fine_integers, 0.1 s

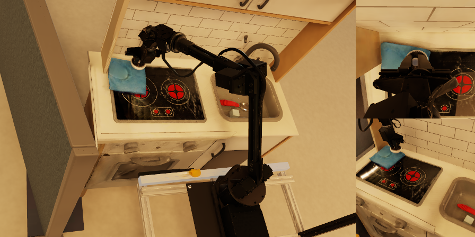R 411 186 125, 23 0 -97, 2 -100 1, 13. Camera -213 495 916, 44 -40 -80, -17 -92 36
41106,18649,12509,31171,369,3614,1252

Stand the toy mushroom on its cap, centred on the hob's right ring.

38501,14286,13994,31192,143,3778,0
